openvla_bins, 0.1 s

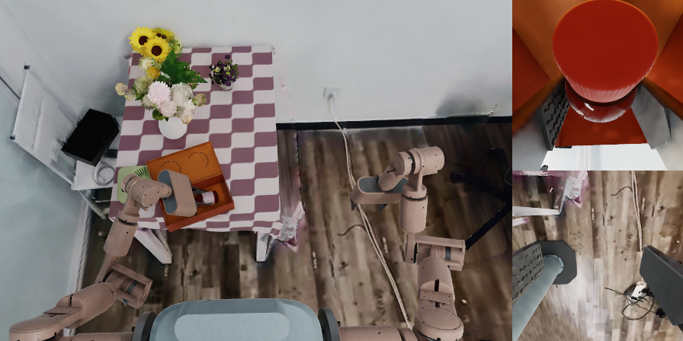R 363 117 1232, -1 41 91, 100 0 1, 82. L -185 101 1332, 51 20 84, -31 -87 39, 45. Camera 1285, 1 -43 -90

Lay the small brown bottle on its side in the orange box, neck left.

128 128 128 128 128 128 255 128 128 128 128 128 128 126
